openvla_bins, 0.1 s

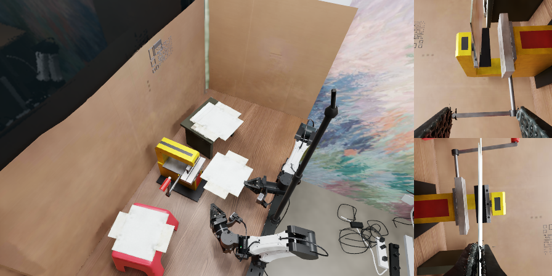R 191 225 1266, -99 -15 6, 5 -65 -75, 2. L 27 328 1183, -35 -73 59, -2 63 77, 55. Camera 1367, 0 -61 -79

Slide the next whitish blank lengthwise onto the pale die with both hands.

127 130 128 129 128 127 0 130 129 129 129 128 129 152
